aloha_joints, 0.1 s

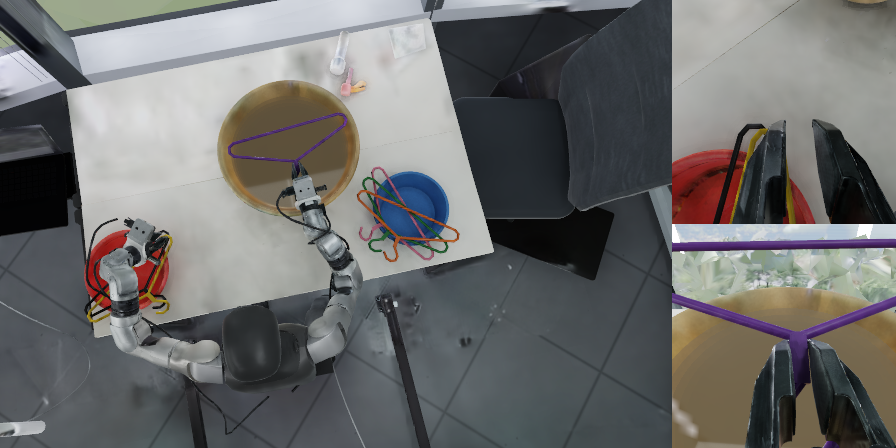R joints -53 -32 1 -12 49 53 -25, 444 -150 247, 99 9 -11, 9 -100 0, 10. L joints -58 75 -17 9 -30 64 -66, 345 235 188, 47 -45 -76, -65 -76 5, 16. Camera 25 -171 1478, 20 -4 -98, -20 -98 0
[-1.016, 1.317, -0.294, 0.157, -0.515, 1.110, -1.155, 0.18, -0.918, -0.554, 0.024, -0.209, 0.862, 0.932, -0.431, 0.12]

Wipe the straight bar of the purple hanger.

[-1.016, 1.317, -0.294, 0.157, -0.515, 1.110, -1.155, 0.20, -1.018, -0.798, 0.398, -0.258, 0.576, 0.940, -0.280, 0.00]
